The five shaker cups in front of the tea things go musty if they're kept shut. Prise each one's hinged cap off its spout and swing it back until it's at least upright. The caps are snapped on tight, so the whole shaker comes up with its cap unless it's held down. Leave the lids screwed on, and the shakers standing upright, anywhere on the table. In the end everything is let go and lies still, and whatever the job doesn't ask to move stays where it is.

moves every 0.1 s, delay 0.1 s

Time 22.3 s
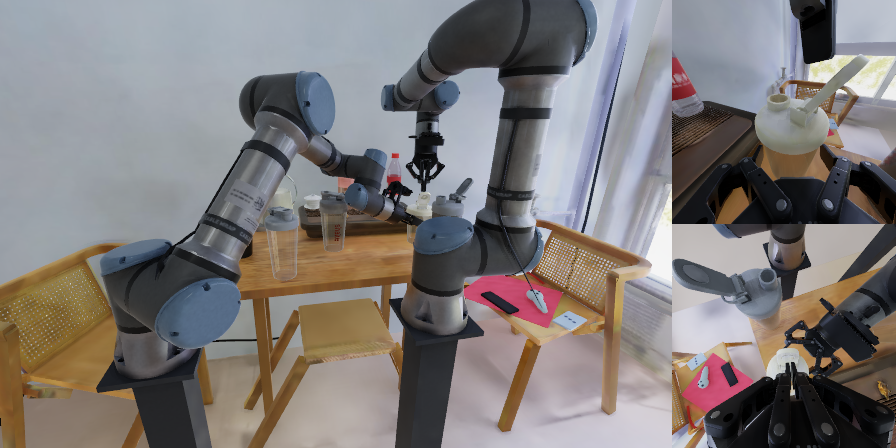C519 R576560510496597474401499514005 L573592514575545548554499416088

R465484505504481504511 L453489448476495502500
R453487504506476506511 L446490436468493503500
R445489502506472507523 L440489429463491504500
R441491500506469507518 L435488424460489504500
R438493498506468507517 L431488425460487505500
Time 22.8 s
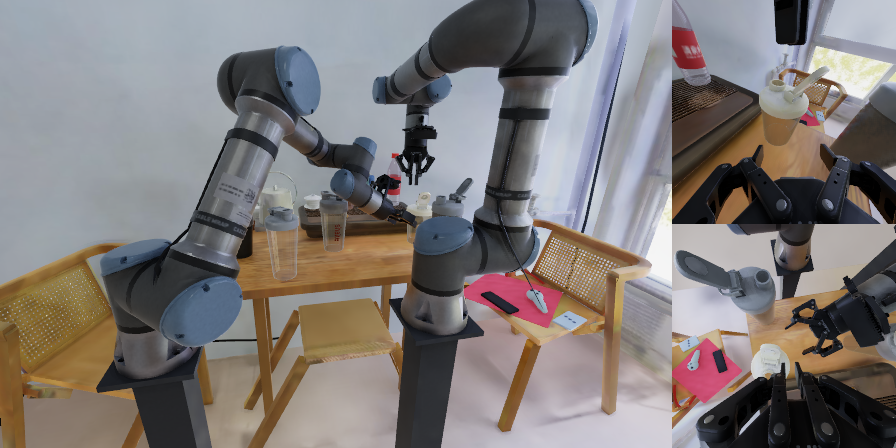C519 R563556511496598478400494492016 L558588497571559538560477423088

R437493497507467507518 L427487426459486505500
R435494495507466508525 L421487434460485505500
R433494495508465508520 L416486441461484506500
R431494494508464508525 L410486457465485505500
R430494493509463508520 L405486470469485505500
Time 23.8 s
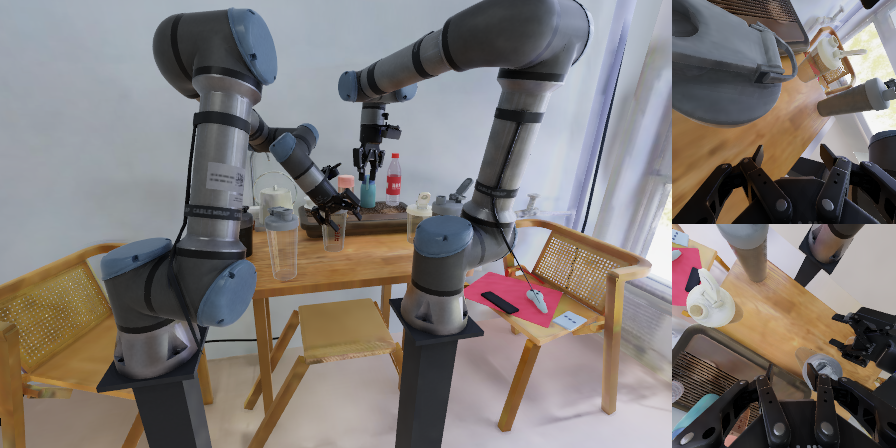C519 R523552507491599491435488425057 L507581476561578511575446462088

R430498490511463507500 L433498547531519491500
R436500490511466506500 L450503547541523490500
R441501491511469505500 L463507544548526489500
R450502492510473504500 L476510537550525490500
R457502493508477504500 L485511530549524492500
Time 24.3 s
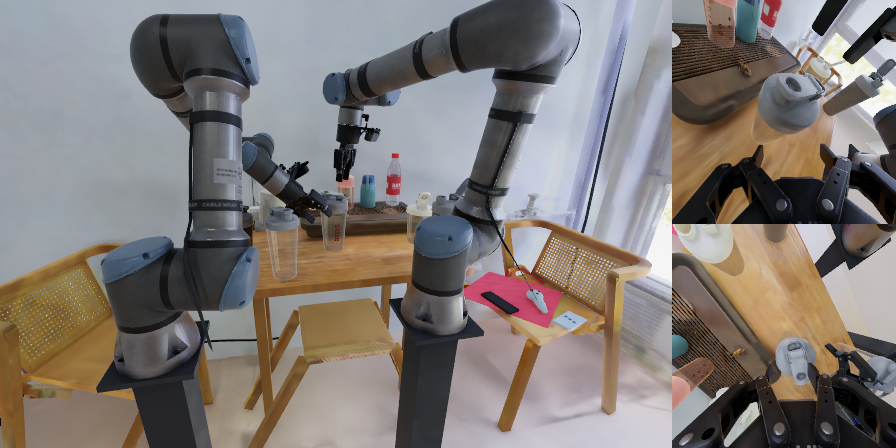C519 R503552504486599498467494406057 L490581490572565524559461429088

R466502494507481503500 L491510522543520494500
R473502496505485502500 L495509515537517496500
R480502497504489501500 L497508510529513497500
R485501498503492501500 L498506506522510498500
R490502499502495500500 L499505504515506499500
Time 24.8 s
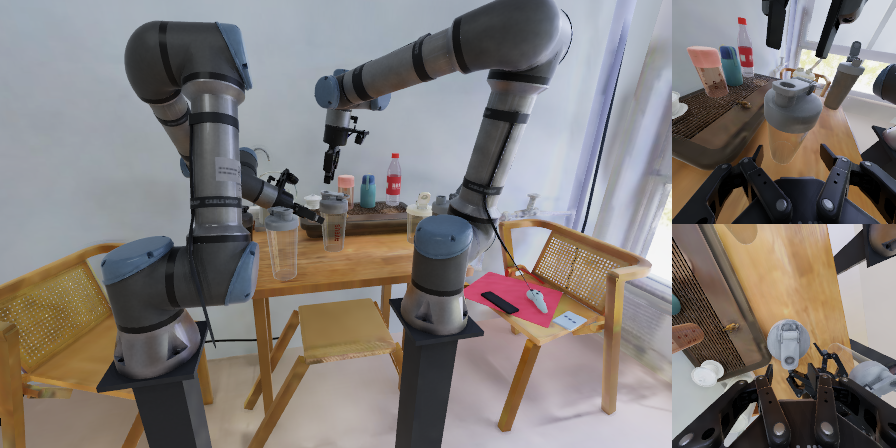C519 R494552502483599502484499401057 L488583496580550533542491410088

R493502499502496500500 L500504502511504499500
R496501500 L500503501506502500500
R498501500 L500502500504501500500
L500502500
hold
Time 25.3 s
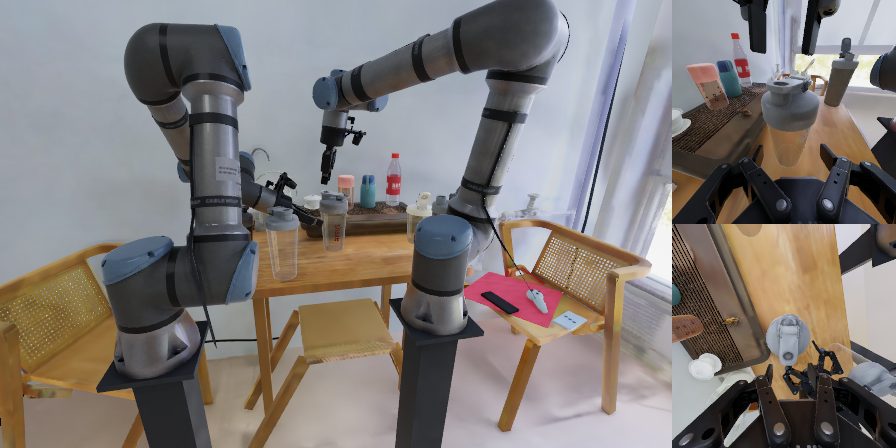C519 R492552502483599503487500401057 L488584496582546535539500408088

hold
hold
hold
R501504501 L507505502500501499500
R502507501499501501500 L513509505
R502515501 L523514508
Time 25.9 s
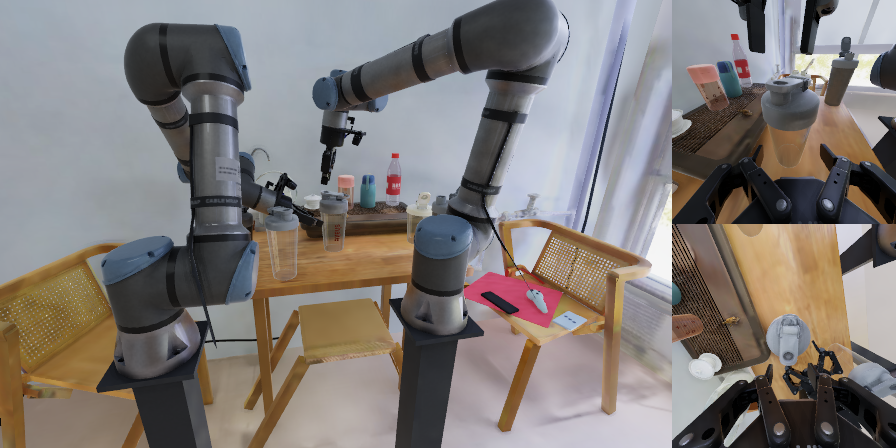C519 R492553502483599503487501401057 L488584496582546535539500408088

R502522501 L531518511
R501526501 L533518512
R501528501 L534518513
R500524500500501500492 L529514511
R500520500500500500492 L524510509
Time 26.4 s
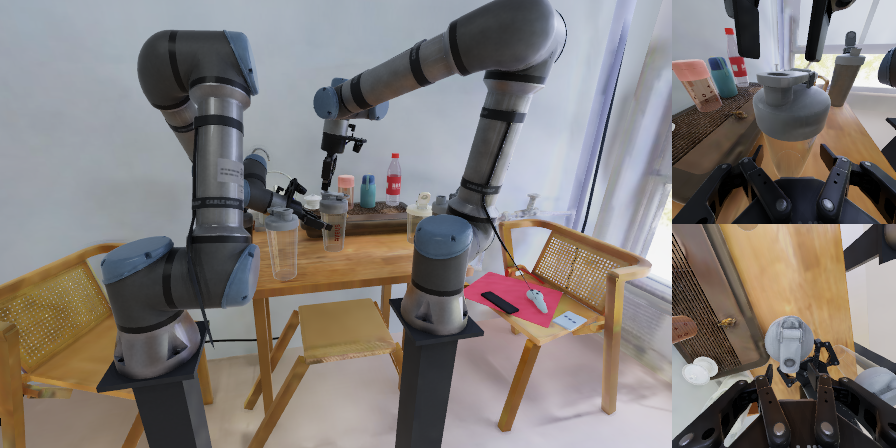C519 R493559502482598502486500401057 L497589500582545534538500408088

R500514500500500500460 L516507506500500500460
R500509500500500500460 L510504504500500500460
R500505500500500500460 L506503502500500500460
R500503500500500499460 L503503501
R500501500500500501460 L502503501499500500460
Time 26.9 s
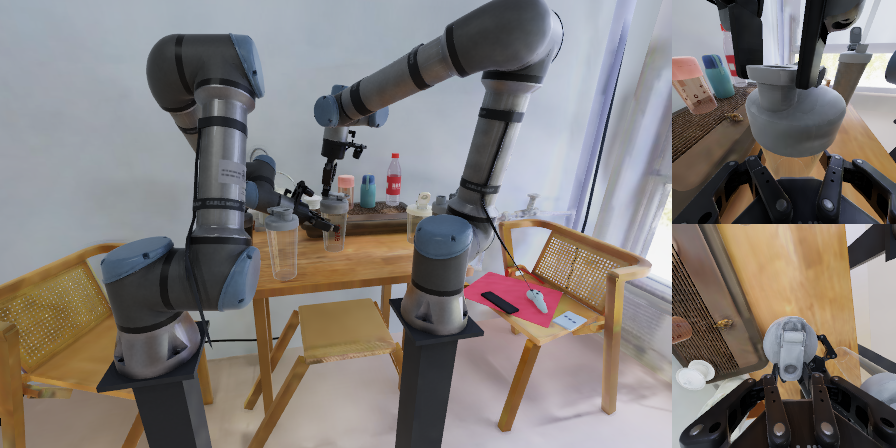C519 R493562502482598503486500401034 L501591502582545534539500408078

R500500500500500503465 L502503500499500500460
R500497500501500509465 L501503500500500500460
R500494499502500515465 L501502500
R501489499503500524490 L501502500
R502485499504500531490 L501502499
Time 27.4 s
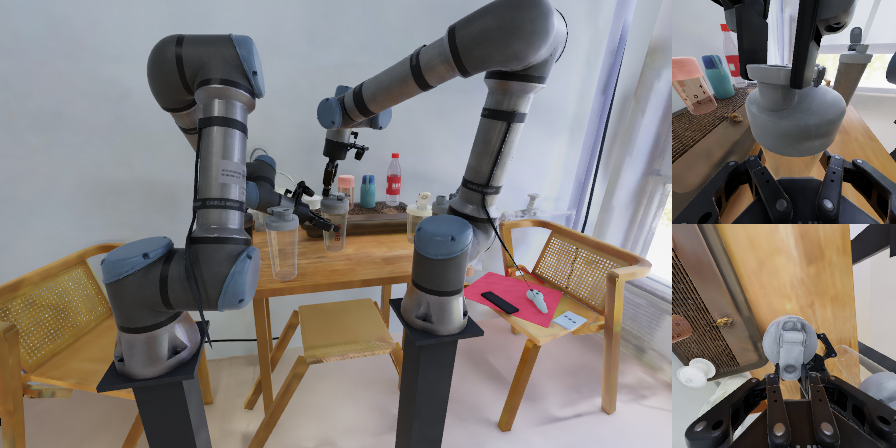C519 R493562502474597504486500401034 L501591502583545534538500408078

R503483499505500534490 L500502499
R504482499505500535490 L500502499
R504485499505500529490 L500502499
R504488499504500524490 L500502499
R503492499503500516514 L500502499
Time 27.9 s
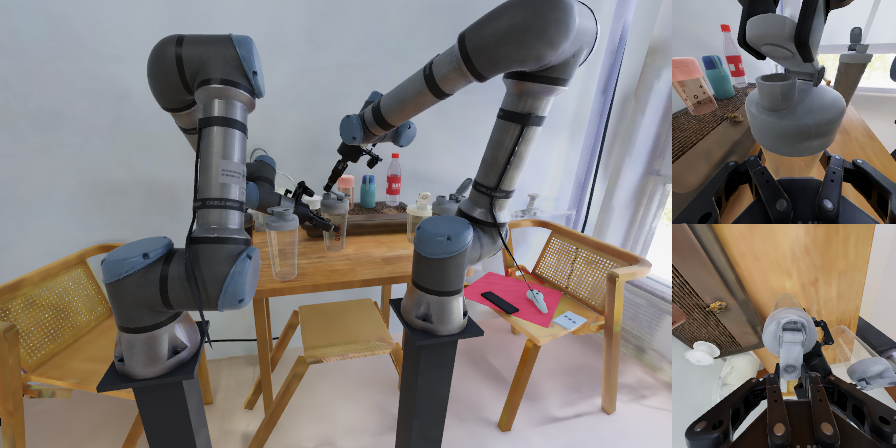C519 R494558502444583507486500401034 L501591502583545535538500408078

R502494499502500510513 L500502499
R491494501501500506513 L500502499
R480492504500500503513 L500502499
R472492505498499497513 L500502499
R468493506496498491500 L500502499
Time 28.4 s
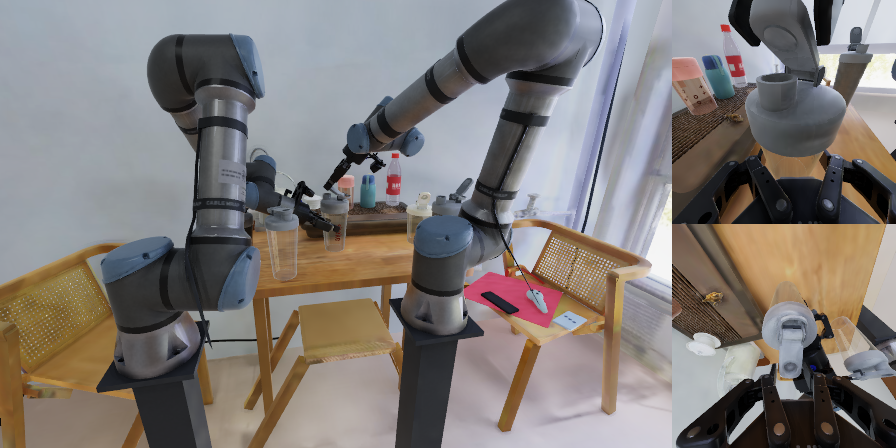C519 R492556502438578508486500401047 L501591502583545535538500408078

R476498505490497480460 L500502499
R484503503486495470460 L500502499
R493506501481494462460 L500502499
R498507499478494457490 L500502499
R503507498477495454467 L500502499
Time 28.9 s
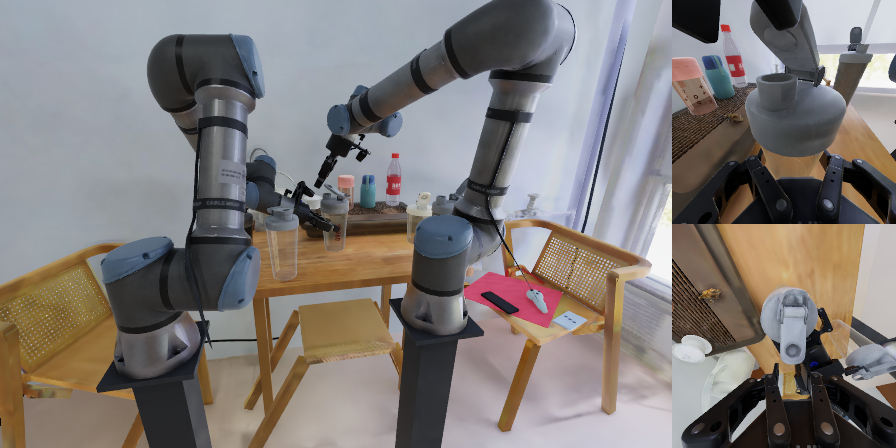C519 R486556503461592496489491401025 L501591502583545535538500408078

R505507497476496453480 L500502499
R508506497475498452495 L500502499
R510505496475500452500 L500502499
R513498496481500463500 L500502499
R516492496487501475500 L500502499
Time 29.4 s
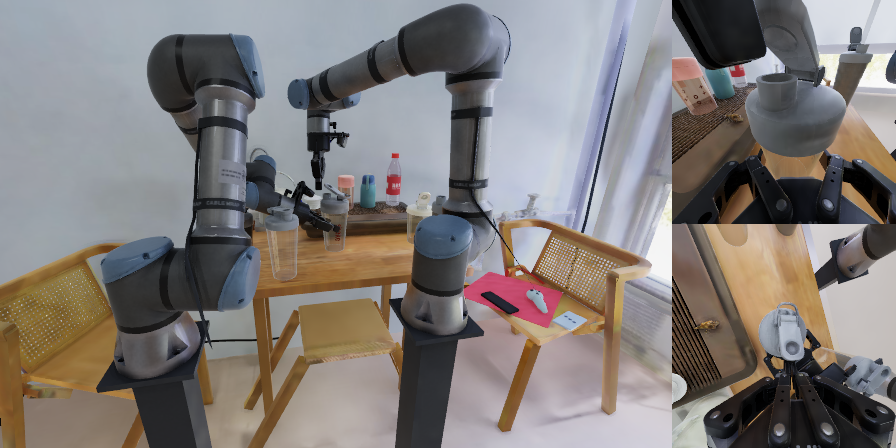C519 R488559503508595471483473405005 L501591502583545535538500408078

R525481496493500486500 L500502499
R532473495497500493500 L500502499
R543473494498500497494 L500502499
R551475492499500499514 L500502499
R550485492 L500502499
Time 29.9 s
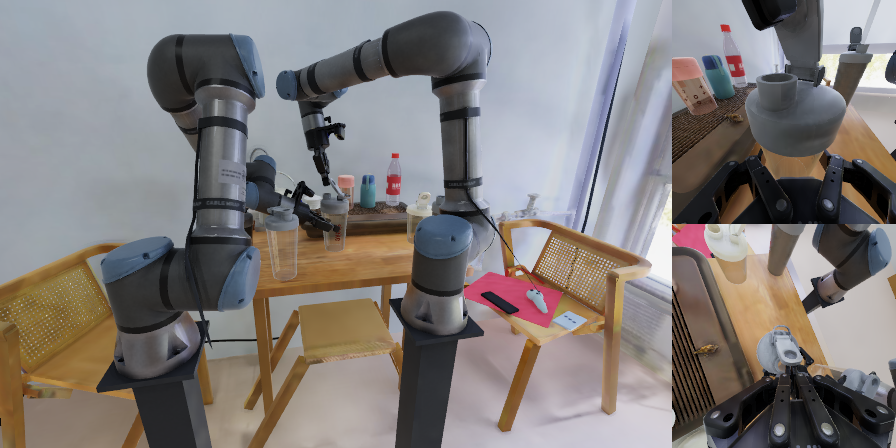C519 R496552501520592466479470407005 L501591502583545535538500408078

R547495492 L500502499
R536502494 L500502499
R527506496500501499496 L500502499
R518506497500501500486 L500502499
R512506498500501500486 L500502499
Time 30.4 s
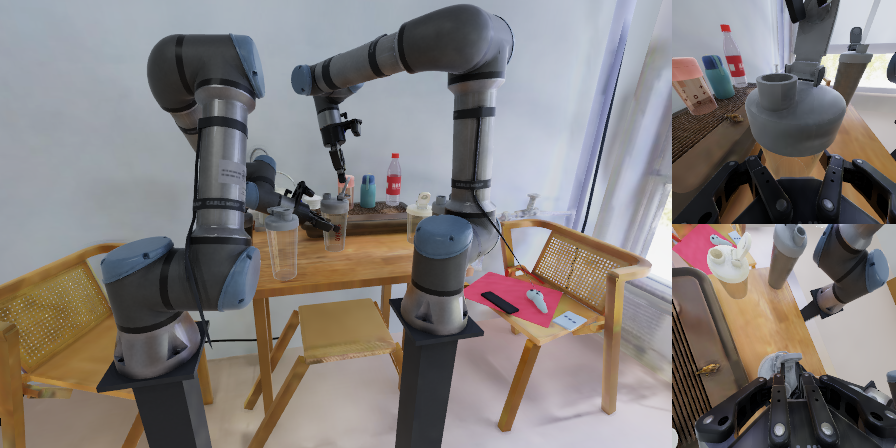C519 R508552499520592466479470407019 L501591502583545535538500408078

R507504499500500500486 L500502499
R504503500500500500494 L500502499
R503501500 L500502499
L500502499
L500502499
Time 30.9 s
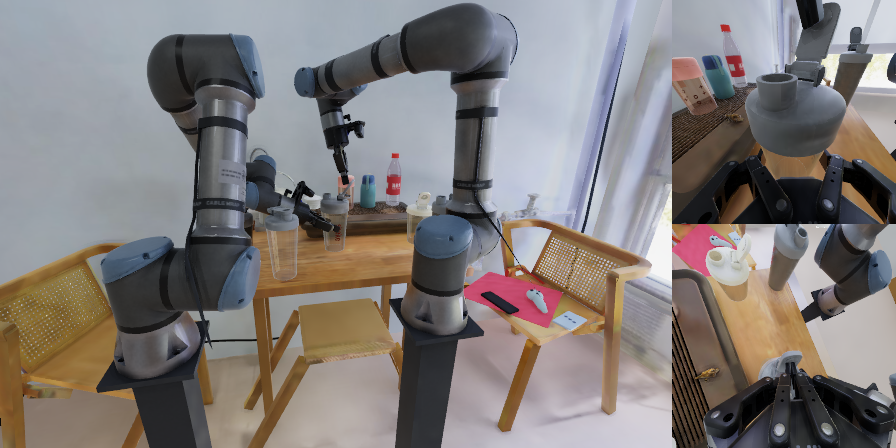C519 R510553499520592466479470407006 L501591502583545535538500408078

L500502499
L500502499
L500502499
L500502499
L500502499
L500502499
L500502499
L500502499
R498500500 L500502499499500500514
R497499500 L500502499499500500510
R494494501 L495500497499500500510
R491489501 L490498495499500500510
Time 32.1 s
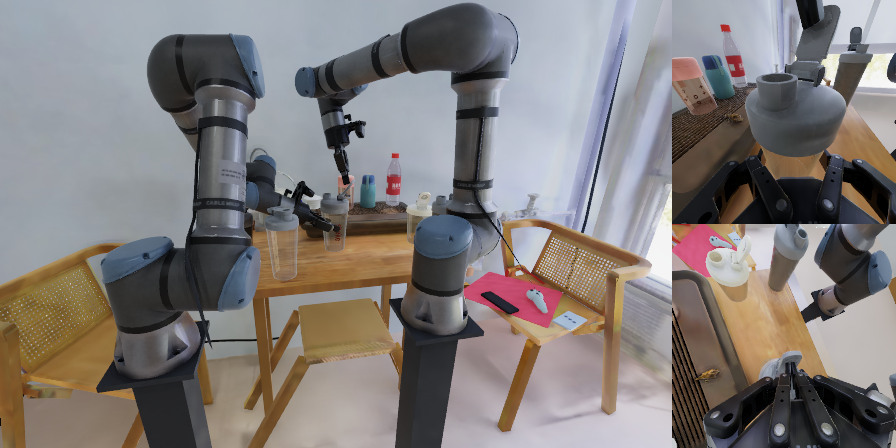C519 R510552499520592466479470407006 L501591502583545535538500408078

R489481502 L481493492499500500509
R488475502 L473487489
R479480501500496503500 L461478495502500502500
R470487499499491505500 L452473502505500505500
R457496498499485509511 L439465509508499507500
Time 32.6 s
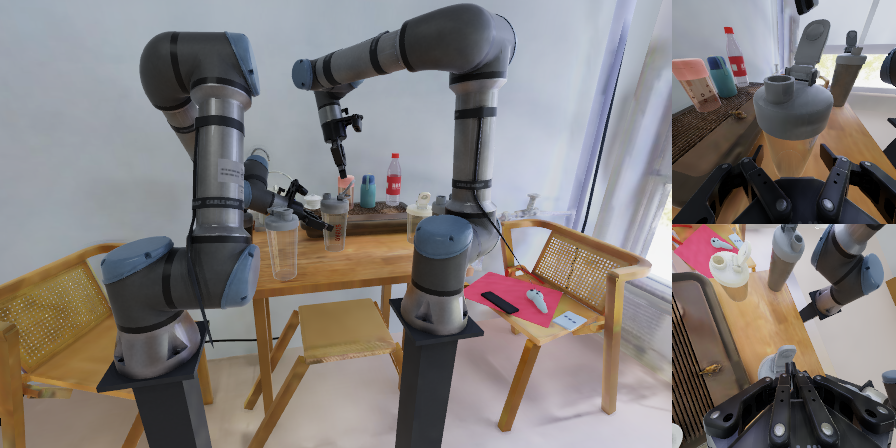C519 R506547500519592466481470407006 L493588500582545535538501408087

R447503496498479512511 L428460513511499509500
R439507495498475514521 L418457511511498510500
R434509494498473515521 L412454508511498510500
R431511493499471516526 L409455499510497509500
R428512492499470517521 L407456491508496508500
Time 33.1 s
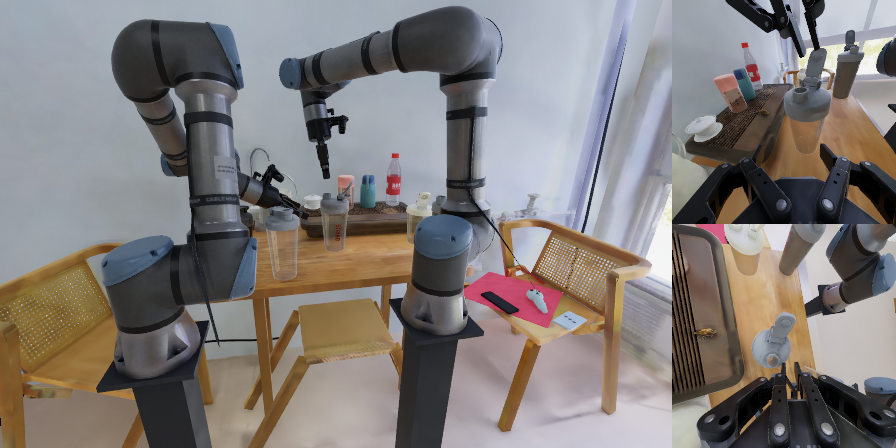C519 R490548498515593468507467406022 L470575502577549541539515409087

R426513491500468517527 L407459482505494506500
R424513490501467517522 L407462475503493504500
R421513489502465516525 L407469469498490501500
R419514487503463516520 L407475464495488498500
R416514485506460515514 L409491460490486493500
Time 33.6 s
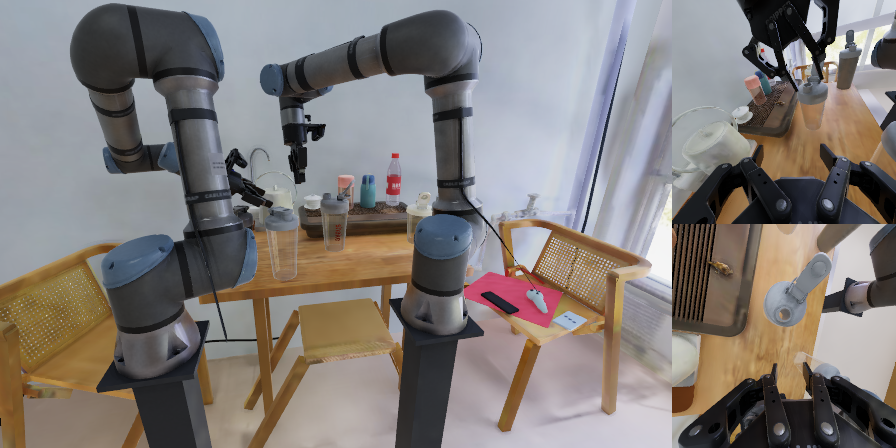C519 R468552495509596472543471414048 L442565495571552548545519413087

R413515484507458515509 L411505456486485489500
R411515482510456514505 L419526458487485486500
R409516480512454512500 L426544461488485483500
R413515480513456511500 L444557471494487484500
R417515479514458509500 L460565479499489485500
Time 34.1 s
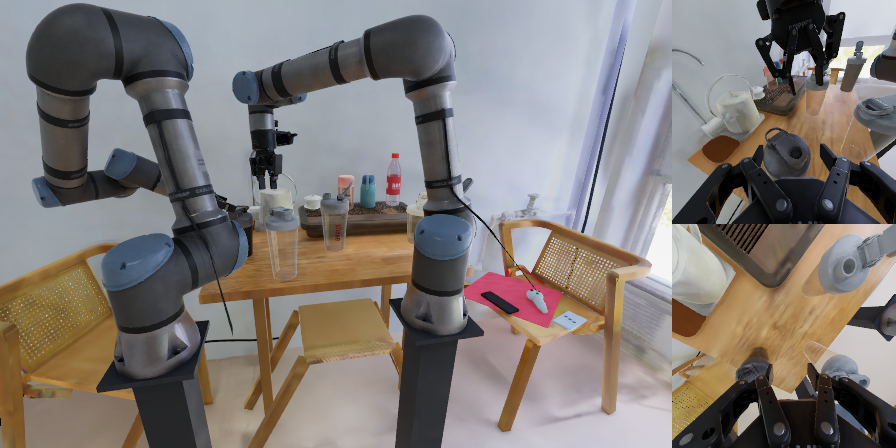C519 R442557489505599484579487441057 L417571483569549553559502420087

R428513482513464507500 L477562488503491488500
R439512484512469506500 L489558494506492490500
R452510487509476504500 L497546498506494493500
R463508490507482503500 L501536500505495495500
R474506492505487502500 L502525500504496497500
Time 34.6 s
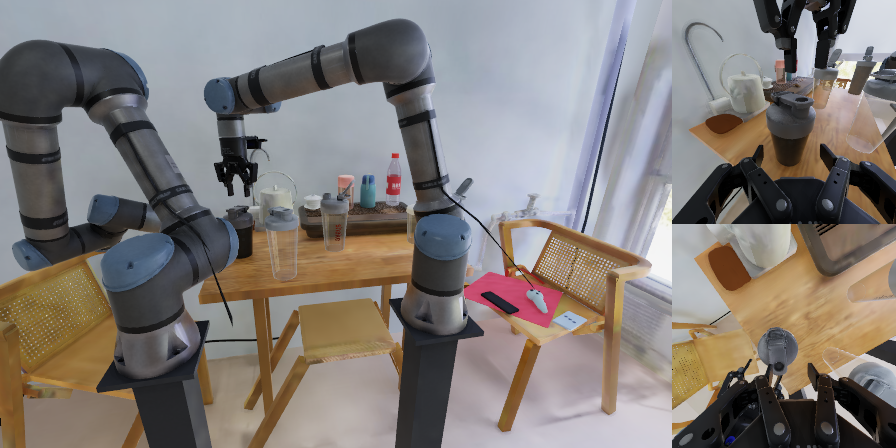C519 R424560484501600497595498469057 L411588480569539560566499425087

R482504495504491501500 L502518500503498498500
R488503496502495501500 L501511500
R492502498501497501500 L501506500
R495501499 L501503500
R496501499
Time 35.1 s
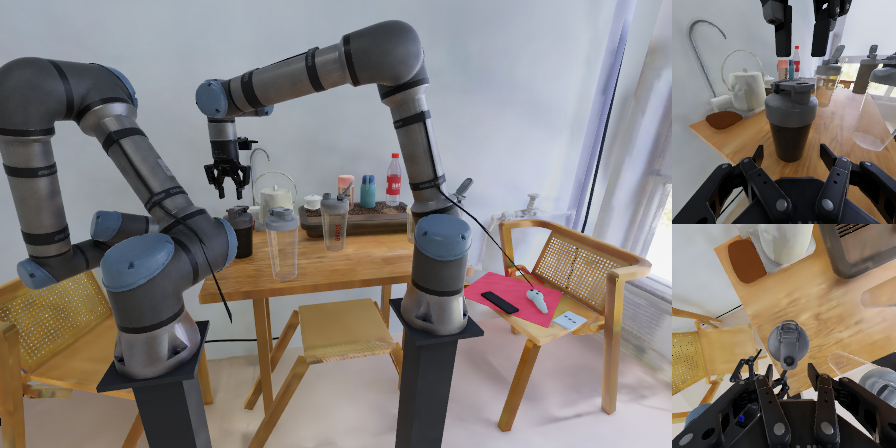C519 R420561483500600500597500476057 L412592480569537563567500426087

R497500499
R498501499
R498500499
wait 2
R500505498500502499500 L506504506
R501510497501504499500 L513507511501499499500
R501518497501505499500 L521512518
R501525498501504499500 L527514523
R501529499 L528514525
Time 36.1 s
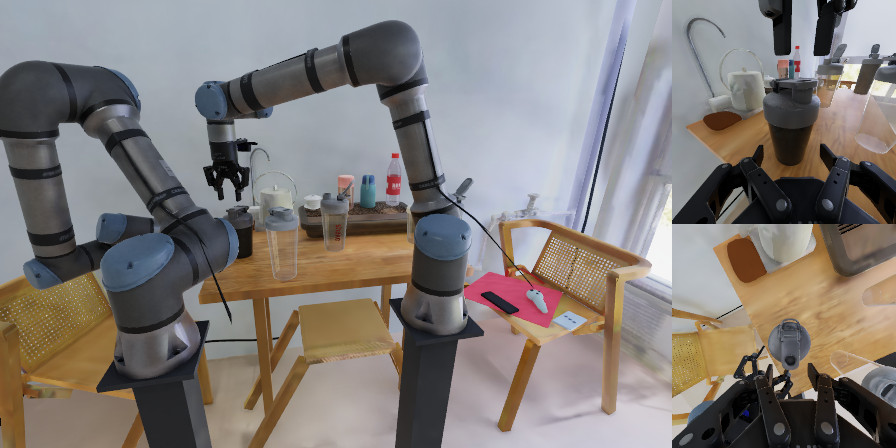C519 R420563482500600500596500474057 L415594483569536563568500427087

R501530499 L528513525
R501525499500500500492 L524510521
R501520500500500500492 L520507517
R500514500500500500460 L513504512500500500460
R500509500500500500460 L508502507500500500460
